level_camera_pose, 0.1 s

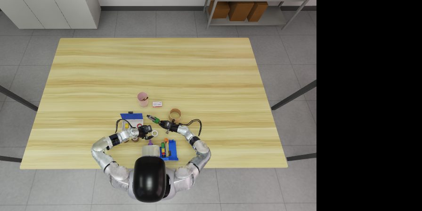R 22 1023 322, -83 39 41, -36 19 -91, 20. L -44 1026 264, 64 73 23, -34 0 94, 58. Camera 1101, 0 92 40, 100 0 0
R506756330417539541464519409020 L489757316564573523466500594058

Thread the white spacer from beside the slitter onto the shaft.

R506756330417539541464519409000 L489760317560577522465500594058
